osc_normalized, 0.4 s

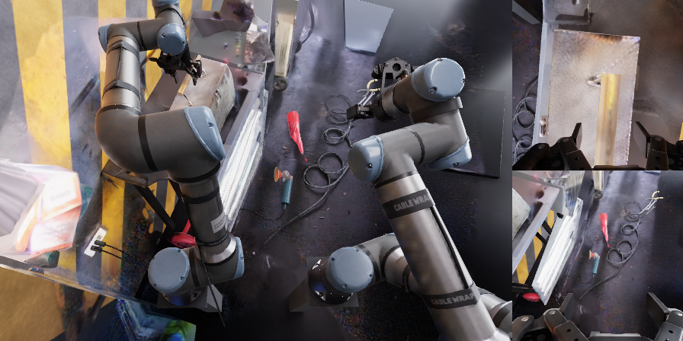R 377 -305 1285, 47 1 -88, 2 -100 0, 88. L 672 272 1140, 0 0 -100, 16 99 0, 67. Camera -149 22 1900, 50 -2 -87, 0 -100 1

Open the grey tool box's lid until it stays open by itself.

[0.000, 0.000, 0.000, 0.000, 0.000, 0.000, -1.00, -0.003, 0.000, 0.000, 0.000, 0.004, 0.002, -0.51]
